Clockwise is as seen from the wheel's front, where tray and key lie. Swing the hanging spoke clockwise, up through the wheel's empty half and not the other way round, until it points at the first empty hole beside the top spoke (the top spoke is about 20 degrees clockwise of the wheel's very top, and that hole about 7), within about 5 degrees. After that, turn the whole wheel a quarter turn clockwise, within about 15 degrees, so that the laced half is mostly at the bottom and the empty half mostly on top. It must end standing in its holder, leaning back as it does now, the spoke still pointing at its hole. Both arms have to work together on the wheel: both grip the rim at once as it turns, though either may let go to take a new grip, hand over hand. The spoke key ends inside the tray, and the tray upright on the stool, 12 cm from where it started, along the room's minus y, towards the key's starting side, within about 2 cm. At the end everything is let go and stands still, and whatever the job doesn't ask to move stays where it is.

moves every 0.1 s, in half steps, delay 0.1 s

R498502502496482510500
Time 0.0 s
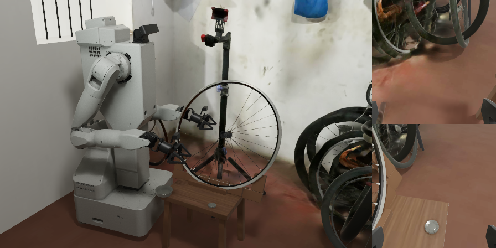C520 R501683625588534468466499406089e354676683 L546683742589533468465502406089e394676791

R496502504495470518500 L498494494
R494502498493470518500 L498494494
R492500496487458523500 L500496496
R494500506487440533500
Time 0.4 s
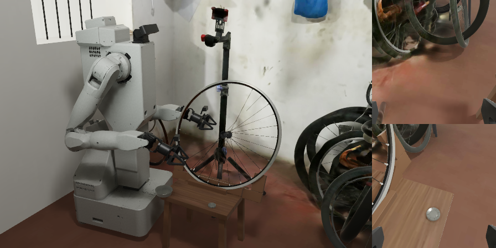C520 R500686624588543479480494402089e350675673 L546683742589533468465502406089e394676791

R490506510486424543494e493446252
R484506503480412551494e509418203
R480508503476398561494e533384165
R472512501475384569500e562350135
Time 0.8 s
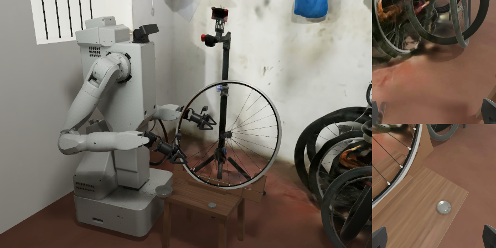C520 R500685627585553500507489401083e349672650 L546683742589533468465502406089e394676791

R466516501471372579495e596314114
R456518494467360587500e633286107
R449518482465358591500e654276124
R441518470462356596500e673274149
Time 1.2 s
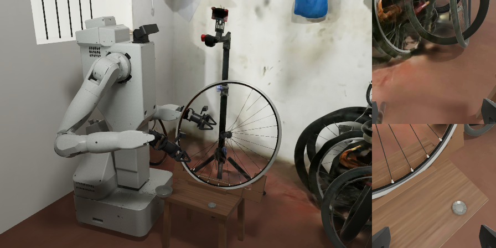C520 R501686632576562521536487408078e353666628 L546683742589533468465502406089e394676791

R436516454463374587500e657290194
R434512436463392579500e636306237
R433508420465412569500e614324280
R437504412466432559500e589344321
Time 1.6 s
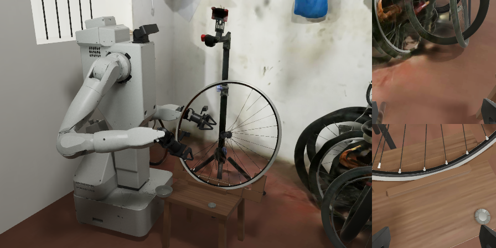C520 R502688639558572538563491423078e362658609 L546683742589533468465502406089e394676791

R445498414472448547500e567370361
R457494422477466535500e546398400
R474490437483480523500e530430435
R494488458490492508500e515464469
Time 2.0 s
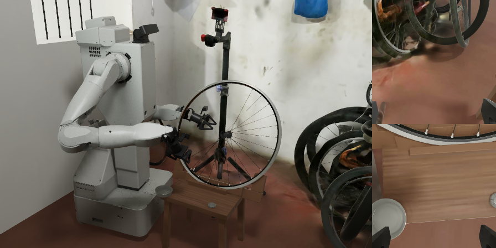C520 R494689631528587541583500444078e372643590 L546683742589533468465502406089e394676791

R505492486
R498502506
R496504506
R498502504
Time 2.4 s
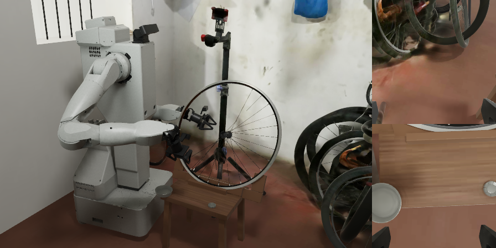C520 R494688627526589539584499446078e374638587 L546683742589533468465502406089e394676791

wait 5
R520522493494480498500
R534538489490464498500
R539530485490468496500e556512498
R553522478488466492494e564516500
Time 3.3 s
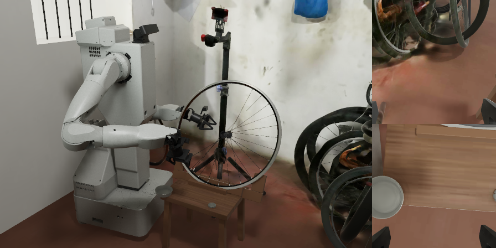C520 R494695628518590540591500458078e378640587 L546683742589533468465502406089e394676791

R549524478488466494494
R553538478486460495500
R547530484488464494500
R559546482486452497500
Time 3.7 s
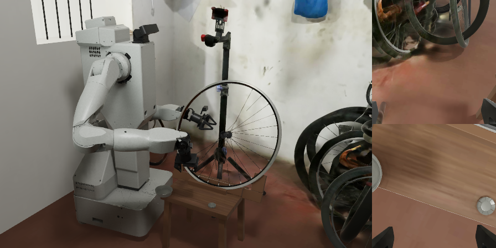C520 R502700624512592536598495481071e388643587 L546683742589533468465502406089e394676791

R575560475480434495500
R593572469476422493494e623526531
R601578474476416493494e630524539
R601580474476414493493e630518545
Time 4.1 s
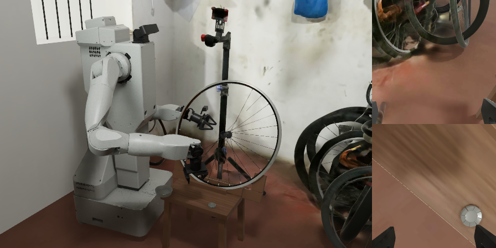C520 R512715620499597526596493528067e406647592 L546683742589533468465502406089e394676791

R601578472476416493500e624512547
R591564477480428493500e606504542
R575550483484442495500
R544522492492472496500
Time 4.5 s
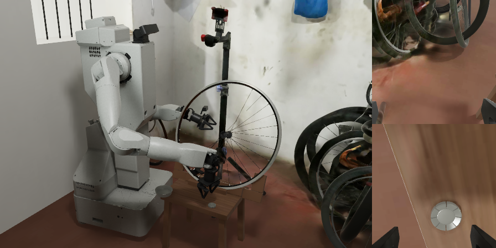C520 R527732615492599508567499574062e426650599 L546683742589533468465502406089e394676791

R520500495498494498500
R506494492
R502498492
R502498494
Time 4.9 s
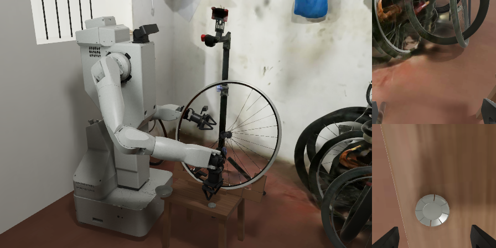C520 R531733616493600506560500580062e431651602 L546683742589533468465502406089e394676791

R502498496
R502498496
R502498496
hold
hold
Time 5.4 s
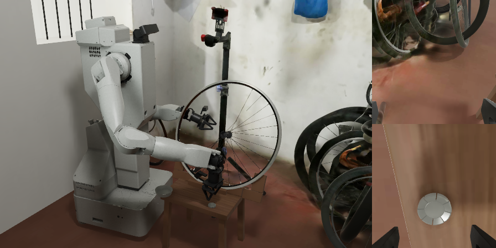C520 R531733615493600505560500580062e431650602 L546683742589533468465502406089e394676791

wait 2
R504522500500500502495
R506538498500500502495
R504542494
R502536510e518494503
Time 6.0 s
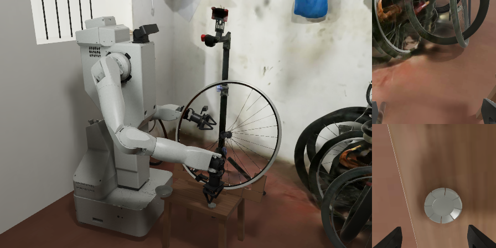C520 R532737612493600505563501578057e432651603 L546683742589533468465502406089e394676791

R500528512e516488497
R506516502
R512504496
R506508500
